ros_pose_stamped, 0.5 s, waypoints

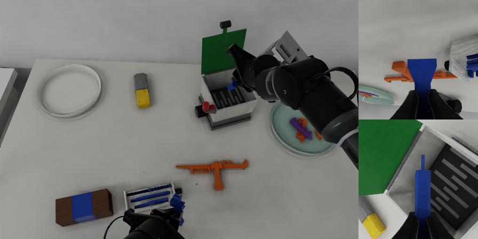R 505 -73 177, 49 26 -83, -48 -72 -51, 10. L 211 49 93, 57 -39 -72, 39 90 -18, 12. Camera 89 31 688, 50 4 -86, 7 -100 0
right_pose: {position: {x: 0.5054, y: -0.0728, z: 0.1768}, orientation: {x: -0.905, y: 0.311, z: -0.197, w: 0.213}}
right_gripper: {position: 0.0104}
left_pose: {position: {x: 0.2112, y: 0.0486, z: 0.0929}, orientation: {x: 0.154, y: 0.915, z: -0.155, w: 0.339}}
left_gripper: {position: 0.0115}

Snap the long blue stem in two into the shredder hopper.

right_pose: {position: {x: 0.5248, y: -0.0644, z: 0.1707}, orientation: {x: -0.931, y: 0.232, z: -0.222, w: 0.173}}
right_gripper: {position: 0.0000}
left_pose: {position: {x: 0.2095, y: 0.0495, z: 0.0864}, orientation: {x: 0.162, y: 0.916, z: -0.144, w: 0.336}}
left_gripper: {position: 0.0000}
